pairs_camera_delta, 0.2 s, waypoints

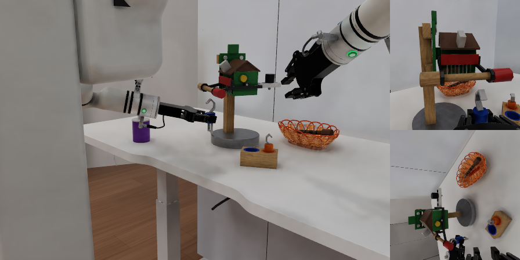R 187 -85 697, -31 33 90, 19 94 -28, 24. L 38 -32 923, 96 17 20, 15 25 -96, 25. Camera 282, 0 -97 -24

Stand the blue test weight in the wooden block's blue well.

R: position x=+0 y=+0 z=+0 rotation rx=-0.6 ry=+0.0 rz=+0.6 grip=+1 | L: position x=+0 y=+7 z=-29 rotation rx=-0.1 ry=+6.2 rz=+1.4 grip=-25
